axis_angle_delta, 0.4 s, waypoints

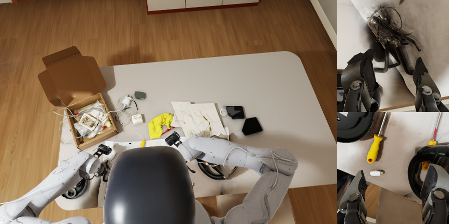R 311 -133 145, 7 5 -100, 58 -82 0, 80. L 289 321 28, 0 0 -100, -46 -89 0, 49. Camera 74 -46 1225, 41 -1 -91, -6 -100 -2

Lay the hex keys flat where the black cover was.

right position: 0.0 0.0 0.0; rotation: -0.88 0.35 -0.33 0.5; gripper: 8.0
left position: 0.2 0.0 -1.8; rotation: -0.90 0.43 -0.08 0.1; gripper: 0.9
